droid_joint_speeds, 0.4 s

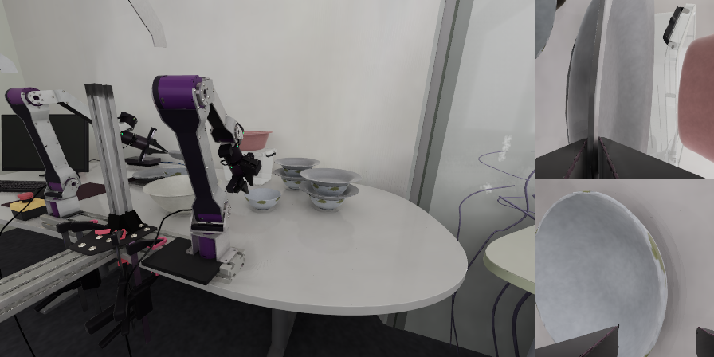R joints 16 67 36 -26 12 108, 283 -250 113, 55 -5 -83, -83 7 -56, 36. L joints 7 82 46 2 34 -71, 401 244 197, 77 -45 -45, 40 -21 89, 3. Camera -372 -583 348, 90 36 -27, 37 -93 0

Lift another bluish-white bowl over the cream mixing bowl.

[0.00, 0.00, 0.00, 0.00, 0.00, 0.00, 0.60, 0.26, 0.04, -0.03, 0.19, -0.21, -0.15, 1.00]
